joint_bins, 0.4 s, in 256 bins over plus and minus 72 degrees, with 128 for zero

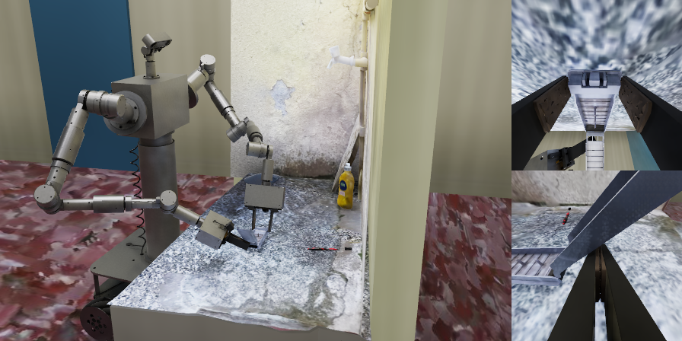R joints 89 -70 -105 -105 -2 29 47, 505 -360 73, 88 18 -43, 20 -98 0, 0. L joints 20 119 -54 -39 -48 63 -156, 492 -155 38, 5 -44 -90, 99 11 0, 55. Camera 1024 -1675 859, -32 88 -34, 94 34 0

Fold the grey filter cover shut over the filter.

130 125 127 126 127 133 127 0 124 131 126 135 130 131 127 146
